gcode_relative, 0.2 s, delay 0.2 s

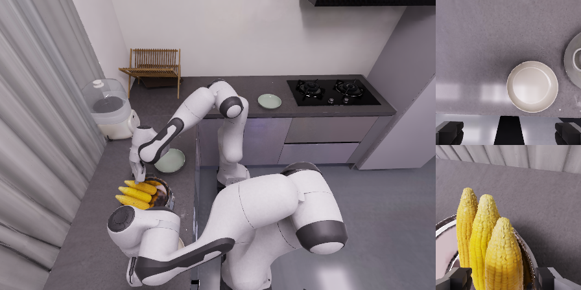R 500 -107 189, 29 43 -85, 46 -84 -27, 55. L 333 303 323, 2 2 -100, 1 -100 -2, 78. Camera 95 530 1119, -2 -68 -74, -100 3 0

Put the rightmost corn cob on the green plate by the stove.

T1 G91 G1 X3.8 Y4.6 Z-9.9 A0.0 B0.0 C0.0 S55.0
